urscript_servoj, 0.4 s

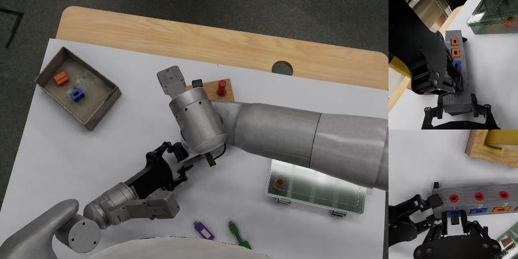R joints 66 11 -101 -87 140 40 -66, 310 45 65, 2 2 -100, 59 -81 0, 23. L joints 25 34 32 -97 21 -12 2, 296 76 42, 71 -60 -36, -69 -52 -50, 44. Camera 134 17 944, 24 4 -97, 18 -98 0
servoj([1.1576, 0.1864, -1.7677, -1.5237, 2.4433, 0.7011, -1.1601]) # right
rq_move(174) # right
servoj([0.4436, 0.5947, 0.5513, -1.6986, 0.3640, -0.2130, 0.0350]) # left
rq_move(96) # left

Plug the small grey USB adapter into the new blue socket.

servoj([1.1915, 0.2389, -1.7549, -1.6391, 2.4883, 0.6636, -1.2167]) # right
rq_move(170) # right
rq_move(255) # left
